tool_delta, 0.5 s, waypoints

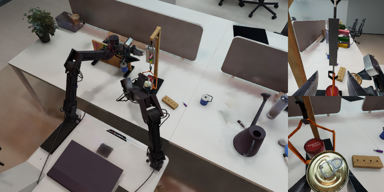R 20 1049 874, 59 44 67, 76 -2 -66, 52. L -27 906 989, 91 1 -41, -41 -3 -91, 46. Camera 1189, 0 80 60, 100 0 0

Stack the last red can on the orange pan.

R507484497503501499459 L500500500500500500500
